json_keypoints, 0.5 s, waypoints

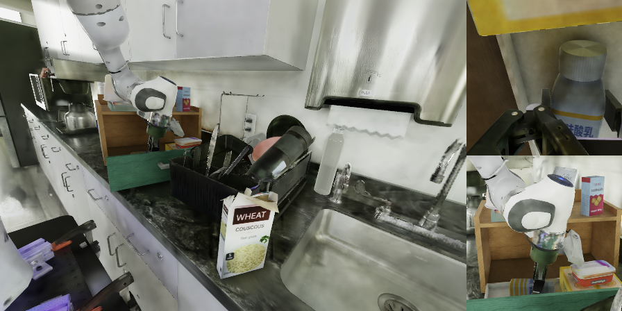R 485 278 45, -10 28 -95, -41 -89 -22, 52. Camera 91 -488 352, 75 58 -32, 63 -77 9
{"arm": {"points": [496.9, 244.1, 159.1, 500.1, 310.0, 52.5, 470.6, 246.2, 36.6]}}

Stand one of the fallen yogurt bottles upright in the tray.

{"arm": {"points": [476.6, 234.7, 215.9, 472.6, 279.8, 103.6, 460.0, 251.0, 97.1]}}
